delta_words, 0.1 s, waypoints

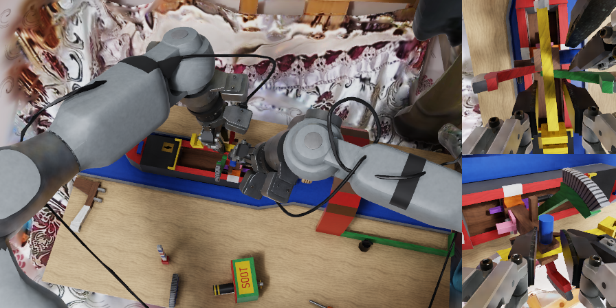R 9 1015 437, -41 84 35, -85 -49 17, 24. L -17 1014 466, 16 99 -3, -20 0 -98, 23. Camera 1290, 0 92 40, 100 0 0

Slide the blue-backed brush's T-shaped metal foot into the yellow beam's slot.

R down 3 near 3 tipaway 0 open 1 L left 1 away 1 tipaway 1 open 1
